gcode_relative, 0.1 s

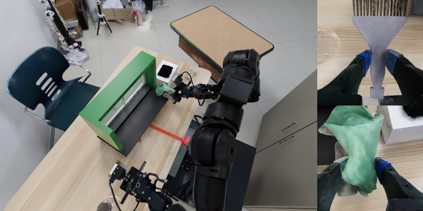R 245 -206 89, 74 -14 -66, -15 -99 3, 30. L 227 294 121, 50 -7 -86, -5 -100 5, 20. Camera 66 328 902, 22 -45 -87, -90 -44 0

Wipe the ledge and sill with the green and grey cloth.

T1 G91 G1 X-11.3 Y-7.9 Z0.2 A0.2 B-0.2 C-1.0 S0.0
T2 G91 G1 X-1.5 Y-9.1 Z-0.7 A1.3 B0.2 C1.4 S4.8
